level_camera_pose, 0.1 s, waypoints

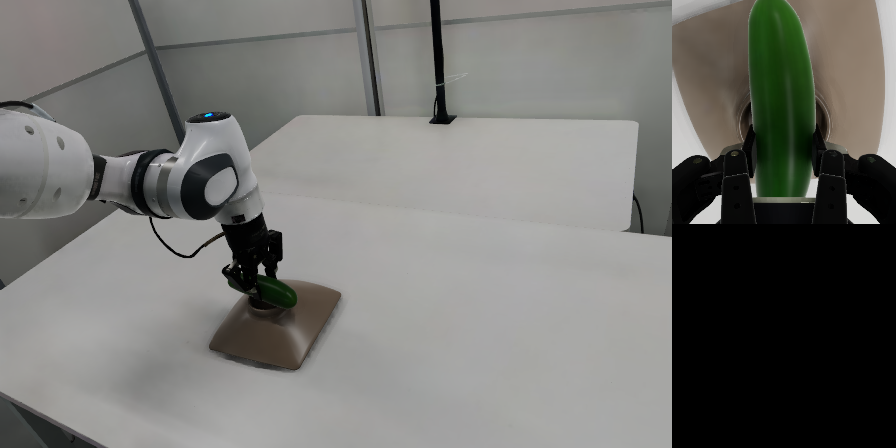R -247 585 734, 0 100 0, 58 0 81, 43. Camera 677, -10 53 84, 98 18 0
R438646434500600500558500581043

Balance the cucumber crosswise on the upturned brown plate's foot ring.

R438646433500600500559500581066
